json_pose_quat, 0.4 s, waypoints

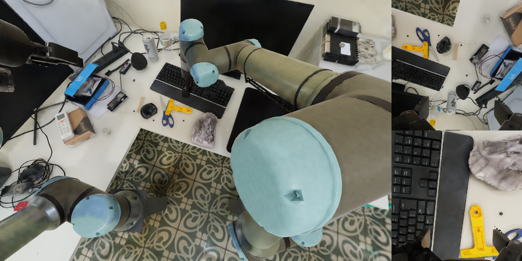R 528 46 128, 3 5 -100, -95 32 -1, 87. L 372 355 447, 51 -3 -86, 3 100 -2, 88. Camera 60 1 763, 38 2 -92, 3 -100 -1
{"right": {"position": [0.528, 0.046, 0.128], "rotation": [0.025, -0.585, 0.811, 0.011], "gripper": 0.087}, "left": {"position": [0.372, 0.355, 0.447], "rotation": [0.262, 0.011, 0.965, -0.011], "gripper": 0.088}}

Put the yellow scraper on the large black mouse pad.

{"right": {"position": [0.498, 0.111, 0.070], "rotation": [0.000, -0.643, 0.766, -0.004]}}
